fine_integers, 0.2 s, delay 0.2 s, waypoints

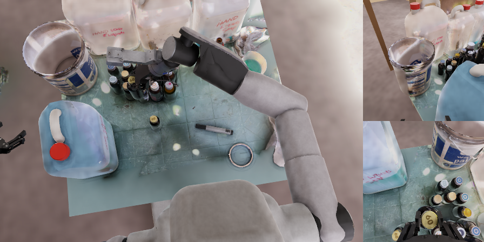R 477 163 257, 11 57 -81, 98 -19 0, 28. L 364 527 301, 71 -40 -58, -50 -87 -2, 70. Camera 121 63 1099, 23 -4 -97, -16 -99 0
47725,16283,25727,-20623,-16958,-6640,2832,36433,52712,30089,25246,-6878,13011,7040

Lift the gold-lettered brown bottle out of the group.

41977,17480,15833,-20374,-17093,-6641,0,36433,52712,30089,25246,-6878,13011,7040
